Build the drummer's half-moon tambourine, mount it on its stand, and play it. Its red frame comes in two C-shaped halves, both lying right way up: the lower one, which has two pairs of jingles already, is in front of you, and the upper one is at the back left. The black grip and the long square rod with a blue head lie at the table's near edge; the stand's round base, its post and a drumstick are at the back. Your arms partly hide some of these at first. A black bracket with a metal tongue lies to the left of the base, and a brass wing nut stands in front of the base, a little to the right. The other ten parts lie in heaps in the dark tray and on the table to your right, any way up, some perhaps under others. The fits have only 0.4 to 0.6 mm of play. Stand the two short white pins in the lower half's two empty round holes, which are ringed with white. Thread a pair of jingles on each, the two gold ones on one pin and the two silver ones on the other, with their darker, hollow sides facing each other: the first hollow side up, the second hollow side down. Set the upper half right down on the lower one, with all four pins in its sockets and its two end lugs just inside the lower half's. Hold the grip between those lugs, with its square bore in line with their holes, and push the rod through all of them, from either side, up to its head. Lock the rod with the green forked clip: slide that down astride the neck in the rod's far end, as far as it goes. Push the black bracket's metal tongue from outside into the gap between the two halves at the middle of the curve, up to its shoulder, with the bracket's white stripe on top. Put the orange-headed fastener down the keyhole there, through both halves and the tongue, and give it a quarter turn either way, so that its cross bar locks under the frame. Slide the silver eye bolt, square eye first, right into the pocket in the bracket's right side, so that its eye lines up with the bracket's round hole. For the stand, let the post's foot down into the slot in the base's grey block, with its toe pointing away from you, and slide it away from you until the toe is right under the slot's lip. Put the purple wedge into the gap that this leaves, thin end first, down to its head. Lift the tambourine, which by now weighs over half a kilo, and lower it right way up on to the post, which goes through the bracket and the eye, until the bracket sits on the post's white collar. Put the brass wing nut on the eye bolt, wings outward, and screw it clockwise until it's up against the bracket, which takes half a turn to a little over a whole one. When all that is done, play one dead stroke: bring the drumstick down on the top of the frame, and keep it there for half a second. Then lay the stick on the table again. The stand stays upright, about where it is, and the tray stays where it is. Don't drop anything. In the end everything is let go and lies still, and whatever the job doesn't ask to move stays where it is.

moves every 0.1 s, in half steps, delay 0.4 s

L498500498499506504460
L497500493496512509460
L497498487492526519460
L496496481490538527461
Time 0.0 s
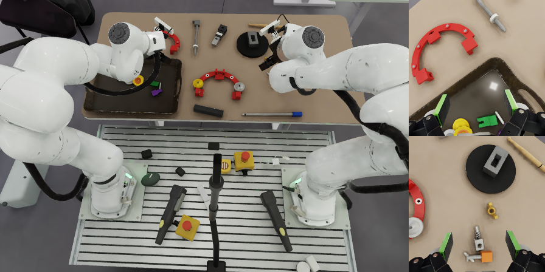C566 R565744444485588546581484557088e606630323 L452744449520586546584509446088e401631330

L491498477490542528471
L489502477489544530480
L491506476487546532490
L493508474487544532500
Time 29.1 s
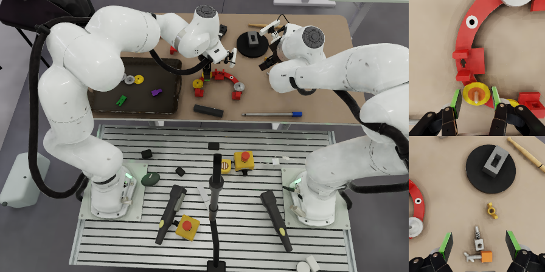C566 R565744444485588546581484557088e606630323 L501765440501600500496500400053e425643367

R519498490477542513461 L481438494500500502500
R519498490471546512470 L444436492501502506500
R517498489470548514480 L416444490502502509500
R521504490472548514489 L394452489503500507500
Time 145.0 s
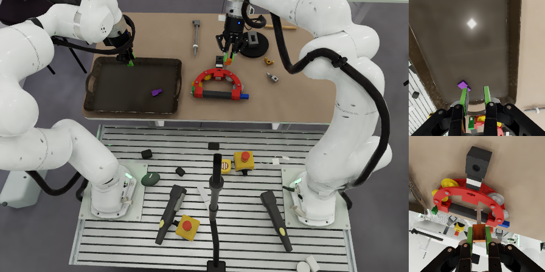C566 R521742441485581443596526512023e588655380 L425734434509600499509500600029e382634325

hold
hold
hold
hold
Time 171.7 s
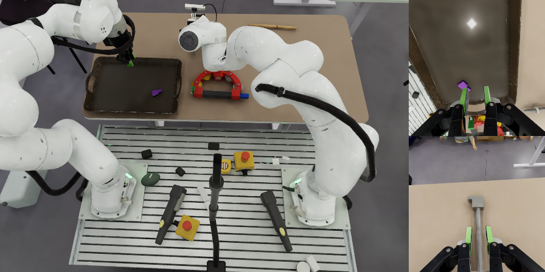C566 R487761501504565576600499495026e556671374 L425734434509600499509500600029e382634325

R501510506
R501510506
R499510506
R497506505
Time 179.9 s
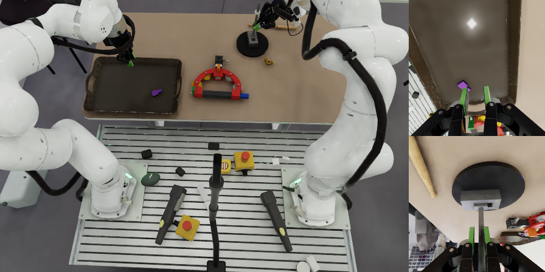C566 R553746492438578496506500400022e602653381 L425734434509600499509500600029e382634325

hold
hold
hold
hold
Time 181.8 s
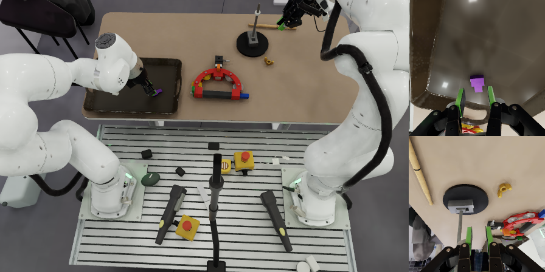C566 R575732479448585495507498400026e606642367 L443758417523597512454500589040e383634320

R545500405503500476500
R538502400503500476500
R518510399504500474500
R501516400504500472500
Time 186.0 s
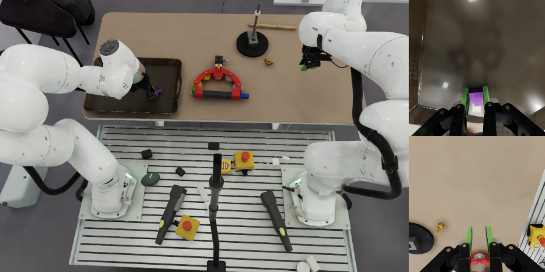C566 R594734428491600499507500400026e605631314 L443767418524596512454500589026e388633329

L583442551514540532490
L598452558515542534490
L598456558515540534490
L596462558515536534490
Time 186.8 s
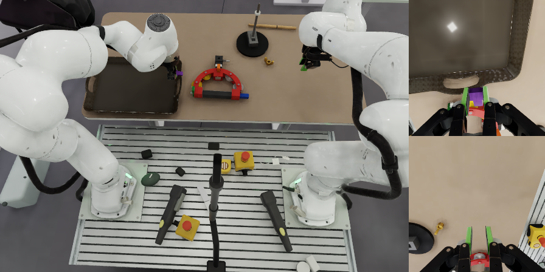C566 R594734428491600499507500400026e605631314 L468747432499598522501478598025e402632335

L603478561521534535490
L603482563521534533490
L603486565521534533490
L603490565523534534490
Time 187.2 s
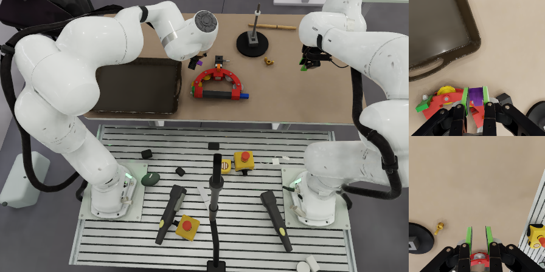C566 R594734428491600499507500400026e605631314 L487742443486593534530471591025e416634347

L605492564525534534490
L603496563529536535490
L600500567531538535490
L596506566532538533490e567574529
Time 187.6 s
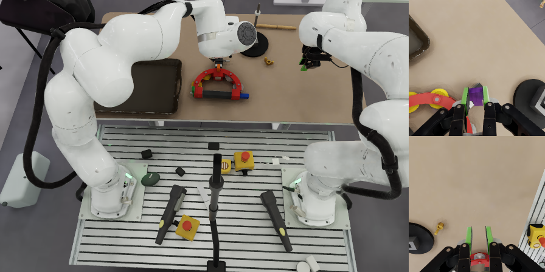C566 R594734428491600499507500400026e605631314 L511741457474579556565471571025e435644359

L594506565532536533490e560578525
L587510564534536532490
L583514559536538530490
L563512542528530520490
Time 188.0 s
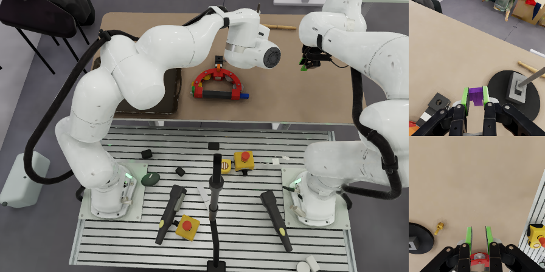C566 R594734428491600499507500400026e605631314 L533743470475558578588481542025e452658365

L540504531520520512490
L519488516509508504490
L509486504
L502488498
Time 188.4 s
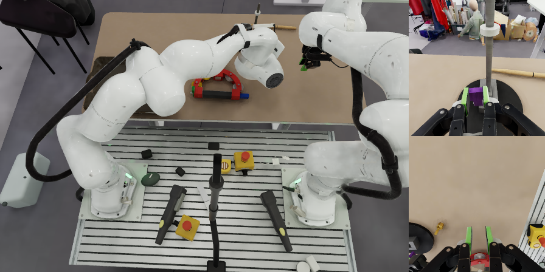C566 R594734428491600499507500400026e605631314 L548747481486534593599496516025e463673369

L500488500
L500490500
L500490500
L500492498
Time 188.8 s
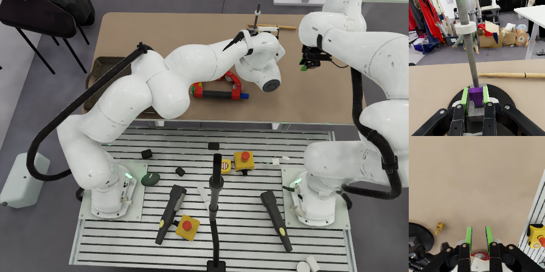C566 R594734428491600499507500400026e605631314 L554749485493526596600501507025e466678370

L500496498
hold
hold
hold
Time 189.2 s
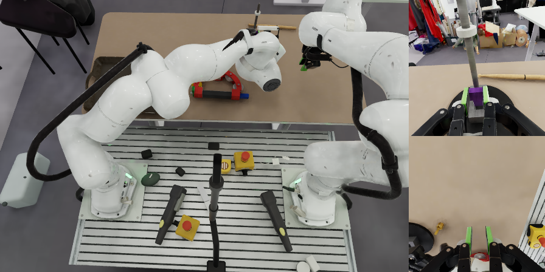C566 R594734428491600499507500400026e605631314 L554748485493526596600500507025e466678370

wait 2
L500502502
L500506502
L500510502
L502514500
L502512500
L504510501
L504510501
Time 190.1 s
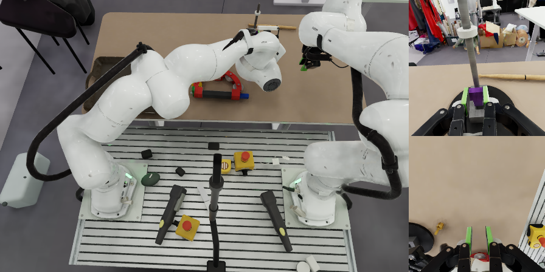C566 R594734428491600499507500400026e605631314 L553748485493526596600501508025e466678370

L504514501
L502518502
L500518502
L500516502
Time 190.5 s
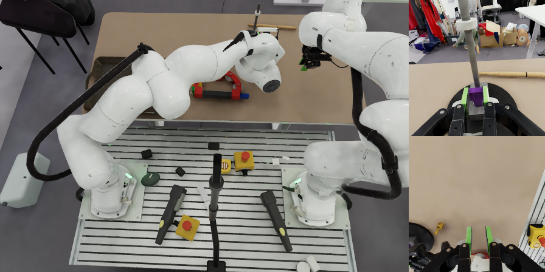C566 R594734428491600499507500400026e605631314 L553750485492526596600501508025e466679370

L500516500
L500518500
L500518500
L500516500
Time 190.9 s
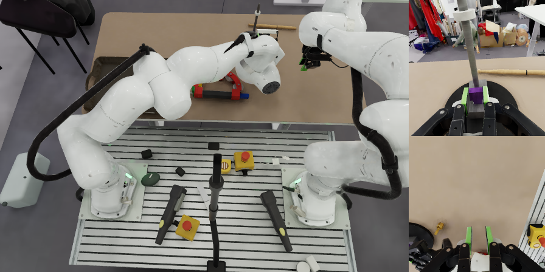C566 R594734428491600499507500400026e605631314 L553752485493526596600500508025e466680370

L500512500
L500508500
L500506500
L500506500
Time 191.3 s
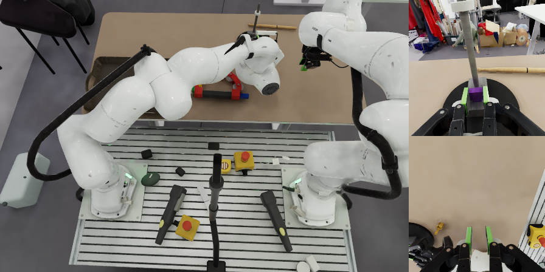C566 R594734428491600499507500400026e605631314 L553755485493526596600500507025e467681371

L500506500
L500504500
hold
hold
hold
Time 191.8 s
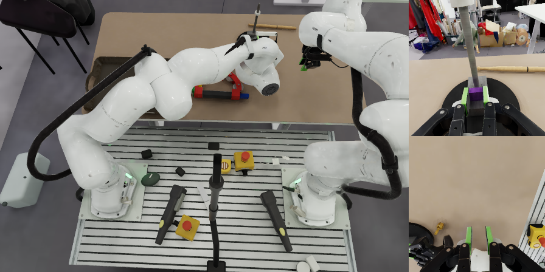C566 R594734428491600499507500400026e605631314 L553755485493526596600500507025e467682371

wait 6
L500504500498500500514
L500504500498500500508
L500504500498500500508
L502494500
L502494498
L502494500
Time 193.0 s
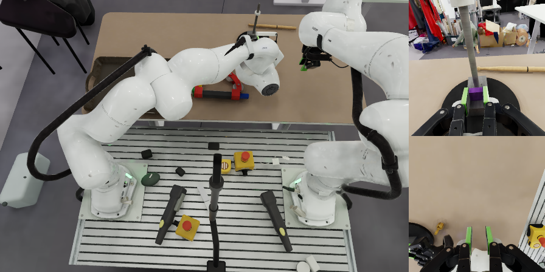C566 R594734428491600499507500400026e605631314 L553756485493526596600500507029e467682371

L500496500
hold
hold
hold
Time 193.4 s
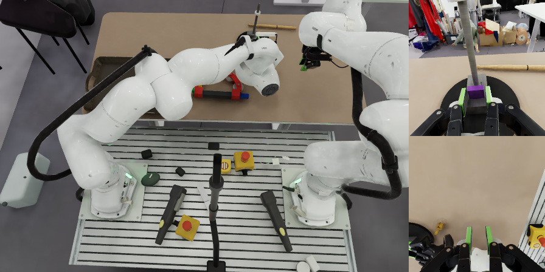C566 R594734428491600499507500400026e605631314 L554756485493526596600500507033e467682371

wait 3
R500498502502492500535 L499494494
R497496503502484500535 L501488486
R494494509502468498532 L501472467500500502515
R492492510502452498523 L498462454498500502515
R491492512504446499515 L479450444485500503512
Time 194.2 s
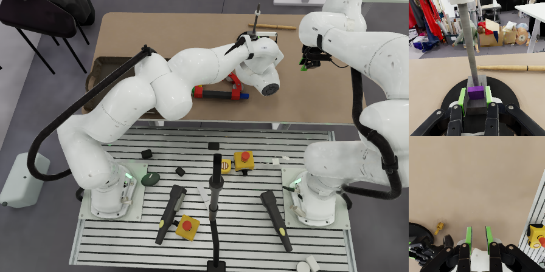C566 R594734428491600499508500400027e605630314 L554756485493526596600500507033e467681371

R493492513504444501506 L461444443474500505500
R491494512504444499500 L443444441466502505500
R490496516502444498500 L434454435464504507500
R490498516502444498500 L428476427462504504500
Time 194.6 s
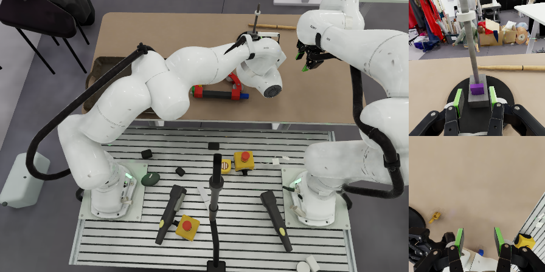C566 R592732430492600499536502407057e606630316 L553750478493529596600501507047e464674367

R490500516502442500500 L426484425463504502500
R490500516504442501500 L424502424465504501500
R488502516504444501500 L424512424465506499500
R488502518504444499500 L430532428468508495500
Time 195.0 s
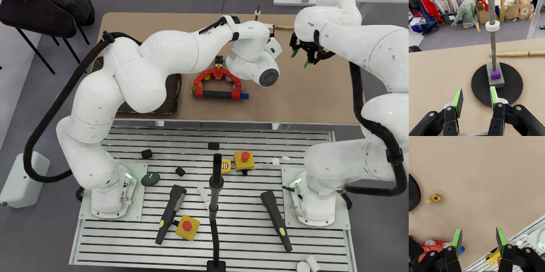C566 R590731433493600499572504431061e606630319 L542739464492550586600507505048e450655362

R488506520504444499500 L431542430469506493500
R488508520502444498500 L437556439471506492500
R488508520502442498500 L444562445473508490500
R488508520504444499500 L462548465483506492500
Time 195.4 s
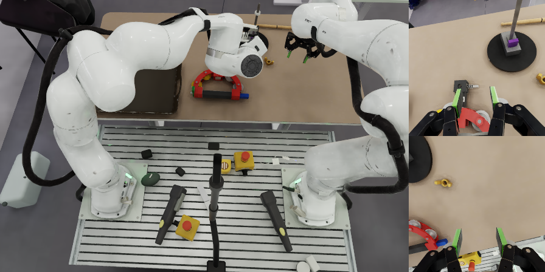C566 R587732436494600499595506469061e607630323 L527739448495570571600508499048e435642355

R488508520504444501500 L476530478489504496500
R488512518502444500500 L496508491
R485514521502444500500 L499502496
R487514522502442498500
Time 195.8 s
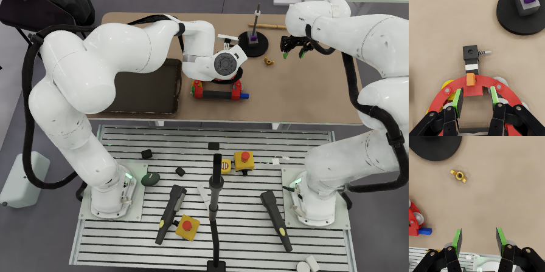C566 R584733440495600498599505513061e606630328 L514751436502583556600501494048e425637351

R488514520504442499500
R488516520504444499500
R488518520502444500500
R487520522502444500500
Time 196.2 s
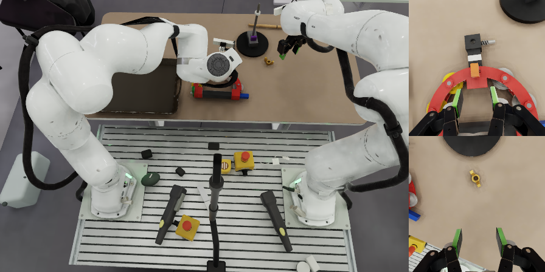C566 R581736444496600498584504554061e605630333 L512753434504585553600500492048e424636350

R485518523502444500500
R486520519502444498500
R488520518502442498500
R488520518502442498500
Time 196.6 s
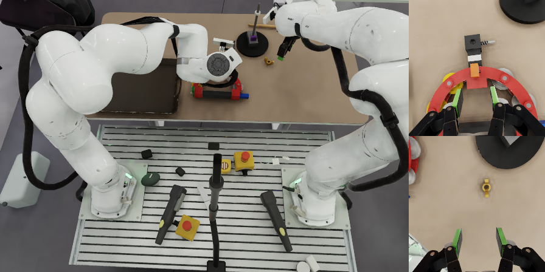C566 R578740448497600499553502585061e604631338 L512753434504585553600500492048e424636350

R488522518502444500500
R486522519502444500500
R488524518500444500500
R488524516500444498500
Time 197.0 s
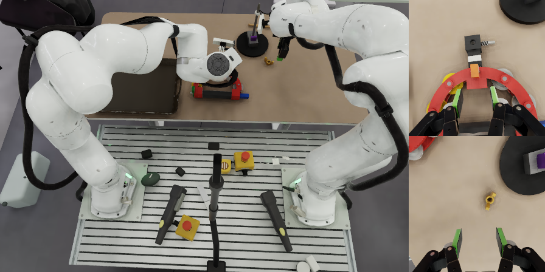C566 R575744452498600499511501599061e602632344 L512753434504585553600500492048e424636350

R488524516502442498500
R488526516502442500500
R491526514500444500500
R493524515500450500500
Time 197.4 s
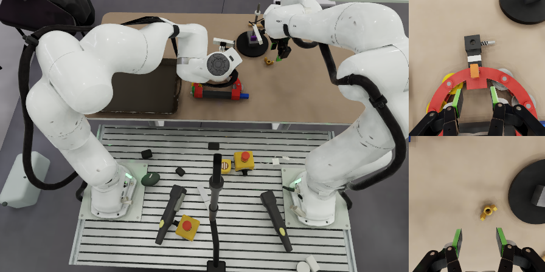C566 R573749455499600499468501595061e600634350 L512753434504585553600500492048e424636350

R491522512502452500500
R496514509502468500500
R499510506500482498500
R499502504500490498500
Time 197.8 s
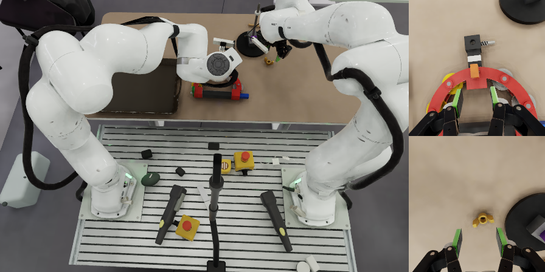C566 R570755458500600499431501572061e599636354 L512753434504585553600500492048e424636350

hold
hold
hold
hold
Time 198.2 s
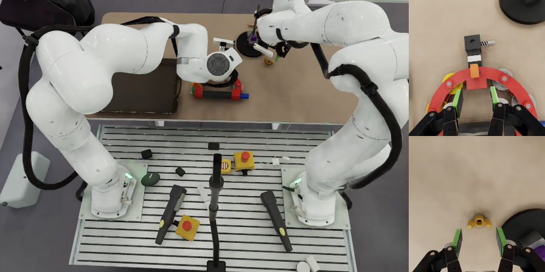C566 R570758460501600500417501555060e598637357 L512753434504585553600500492048e424636350

hold
R500510498 L500510502
R500522498 L501522504
R500530500 L501530506
R499526504 L502526509
R500518502 L501518506
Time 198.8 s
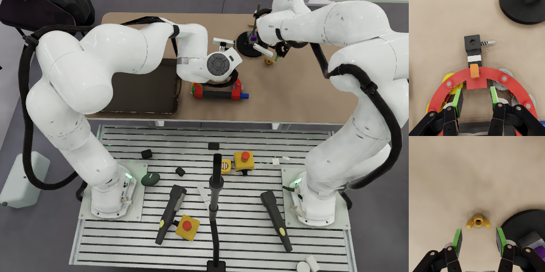C566 R569758460501600500416501555060e598637358 L512753434504585553600500492048e424636351

R500514502 L501512504
R500512500 L499512504
R500512502 L499512504
R500512502 L501514504
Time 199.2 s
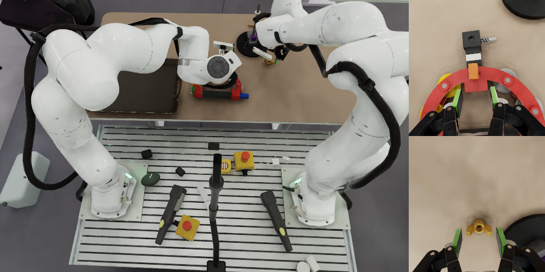C566 R569763460501600500416501555060e598638360 L512759435504585552600500492048e426638353

R500514502 L502514502
R500510502 L502506502
R500504500 L500500502
L500498502
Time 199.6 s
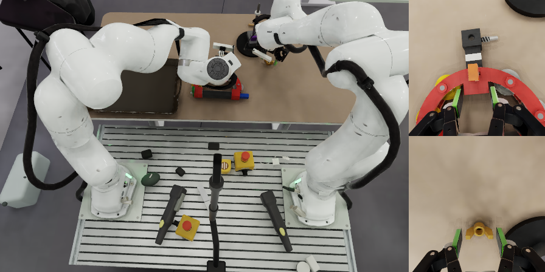C566 R570765459501600500416501555060e598639361 L512761435504585552600500492048e428639355

R500502500502502500460 L498500500502498500460
R500502500502502500460 L498500500500498500460
R500502500502500500460 L500500500500500500460
R500500500500500500460 L500500500500500500460
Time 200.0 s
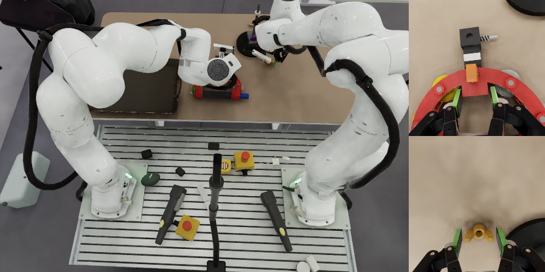C566 R569766460501600500416501555060e597639362 L512763436504585552600500492048e429639356

R500500500500500500460 L500500500500500500460
R500500500500500500460 L500500500500500500460
R500500500500500500460
hold
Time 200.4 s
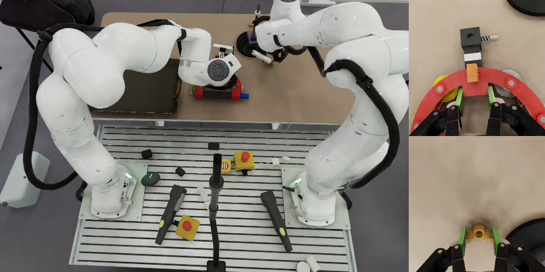C566 R569767460501600500417500555045e597639361 L512763436504585553600500493040e429639356

R500484500 L500486500
R500470500 L500470500
R502444509490506508490 L505440505502498500490
R502434517482512517490 L512418511504496501490
R506428538471516531490 L525410518508492502490
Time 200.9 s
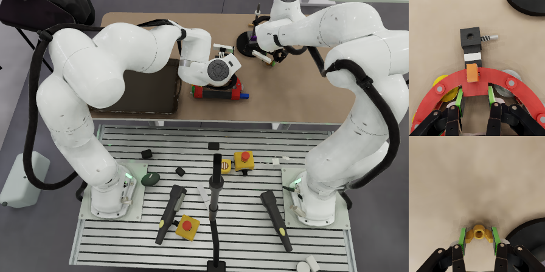C566 R570767460501600500417500555045e598639361 L512763436504585553600500493040e429639356

R505434544463520539490 L534414522508490502490
R505440554463520547490 L542416525508490502490
R506442557467518548490 L541416529506490501490
R503444552475516552490 L542420532506490501490
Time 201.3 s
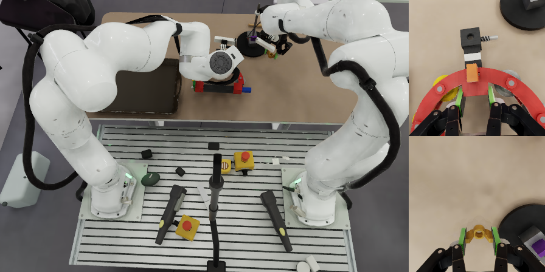C566 R570755462492599492421498561045e600639361 L514751437503584554600500495040e425637352

R503446552478516553490 L547422531503492503490
R504450550482514555490 L552424532502492502490
R500452549487512559490 L552424536502492500490
R496458548493514560490 L555428538502492500490
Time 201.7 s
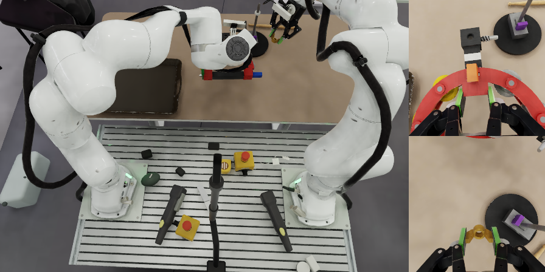C566 R572742472457586473433490574045e606648375 L521734443498581559600501503040e427637351

R495460544496514558490 L557432539500492500490
R490462537500514557490 L565436541498494502490
R486462536504514558490 L566442545496496501490
R488470528507514553490 L570458546494498499490
